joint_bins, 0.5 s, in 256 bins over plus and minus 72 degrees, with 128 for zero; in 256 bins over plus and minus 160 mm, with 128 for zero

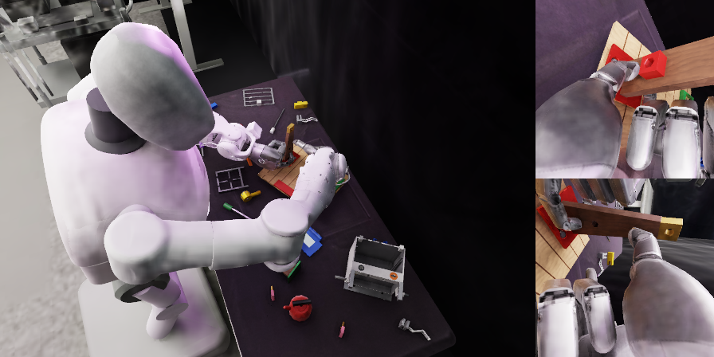R joints 88 -13 -16 54 -18 14 -17, 524 92 128, -38 81 -44, -69 6 72, 67, tips -61 -55 199, -57 -135 199, -27 -77 97, -7 -80 91, 11 -88 81. L joints 38 -43 27 98 135 8 7, 495 138 70, 91 27 -32, 30 -95 6, 10, tips -44 85 189, -44 104 190, -27 77 97, -6 80 92, 12 87 83. Camera 120 -559 1063, 22 52 -83, 92 -40 -1

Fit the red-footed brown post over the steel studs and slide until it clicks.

128 128 128 128 128 128 128 190 128 128 128 128 128 128 128 128 128 128 128 128 128 128 128 126 129 128 126 126 129 124 0 128 128 128 128 128 128 128 128 128 128 128 128 128 128 128
